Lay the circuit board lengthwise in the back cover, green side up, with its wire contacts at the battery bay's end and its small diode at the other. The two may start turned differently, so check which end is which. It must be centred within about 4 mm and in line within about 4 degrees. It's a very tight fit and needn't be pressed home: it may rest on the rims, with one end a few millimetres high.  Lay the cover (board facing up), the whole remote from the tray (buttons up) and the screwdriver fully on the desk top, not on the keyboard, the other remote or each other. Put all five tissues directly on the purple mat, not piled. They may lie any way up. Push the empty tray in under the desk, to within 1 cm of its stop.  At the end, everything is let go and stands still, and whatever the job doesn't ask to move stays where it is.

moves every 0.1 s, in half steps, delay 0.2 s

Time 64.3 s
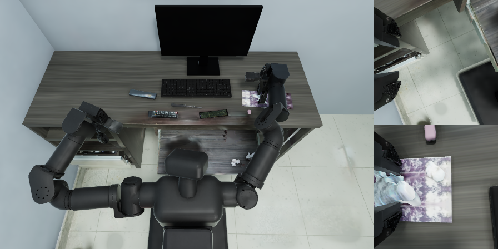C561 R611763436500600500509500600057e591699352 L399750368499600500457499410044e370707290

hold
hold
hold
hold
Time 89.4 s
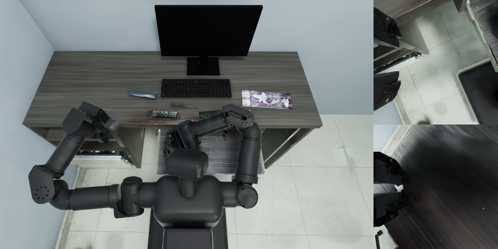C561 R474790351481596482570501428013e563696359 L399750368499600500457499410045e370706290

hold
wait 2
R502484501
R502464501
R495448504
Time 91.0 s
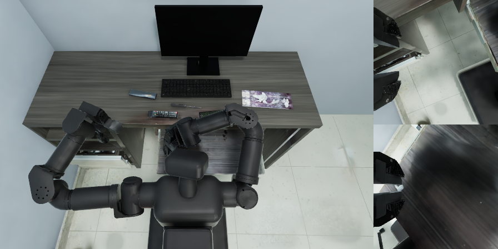C561 R475781351482597482569499428013e564690357 L399750368499600500457499410045e370706290

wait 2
R500466500502508499500
R500432500501516498500
R500390506503524497500
R503370510503532497500
R530376537506540498500
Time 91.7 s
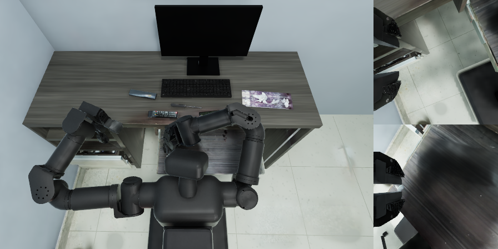C561 R476769350482597483561497421013e565684354 L399750368499600500457499410045e370706290

R558396560506544498500e547434450
R587442580504542499500e571460458
R601476591504538499500
R613504591499538498500
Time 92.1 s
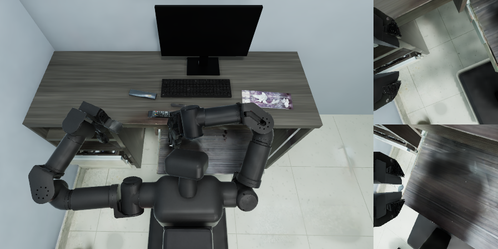C561 R485748360479597491537500407013e573674347 L399750368499600500457499410045e370706290

R610506588500534500500
R612508587500534500500
R610508586498536501500e558508472
R610506588498536501500e548504473
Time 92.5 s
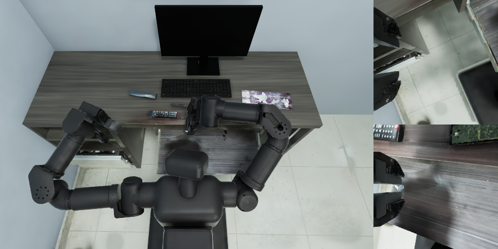C561 R508748379477597497513500401013e587675342 L399750368499600500457499410045e370706290

R612504591500536500500
R611506590500536500500
R610506588500534500500
R610506588501534502500
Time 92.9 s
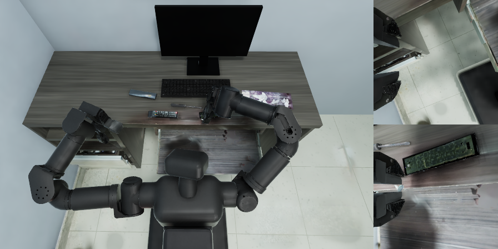C561 R530749397477597503488500401013e597678338 L399750368499600500457499410045e370706290

R611508590499536502500
R611510590498536501500e498508507
R611508590498536501500e490506514
R613506589500536500500
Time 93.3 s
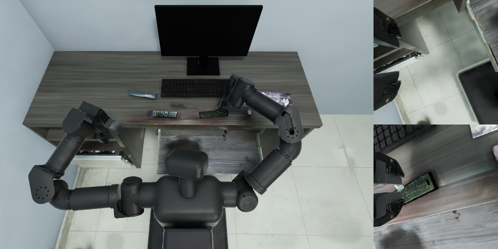C561 R552750415477597509465500406013e599681339 L399750368499600500457499410045e370706290

R613506591500536500500
R611510590500536500500
R612508591501536502500
R599510577501532502500
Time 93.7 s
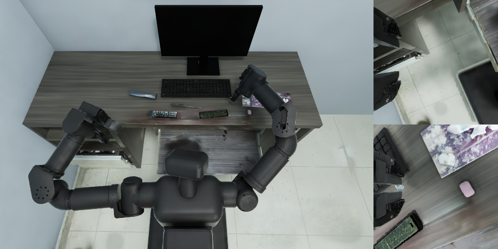C561 R573750433480597514444500417013e594685344 L399750368499600500457499410045e370706290

R587510566500528500500
R557534543500518500500
R538562528501512498500
R518562511500506500500
